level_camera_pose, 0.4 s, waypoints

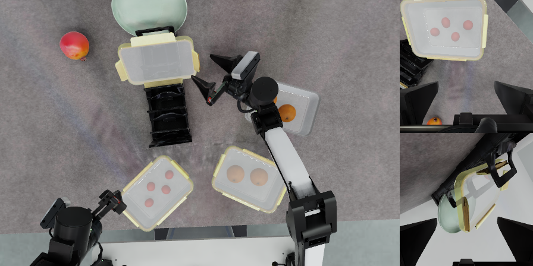R 13 762 145, -83 19 53, -54 -52 -66, 92. L -232 680 -207, 6 97 23, -71 21 -67, 92. Camera 856, 0 100 -4, 100 0 0
R503691286417519553446448434092 L442670198506597523429521433092

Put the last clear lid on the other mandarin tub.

R502689286415516551449449431088 L442670198506597523429520433092
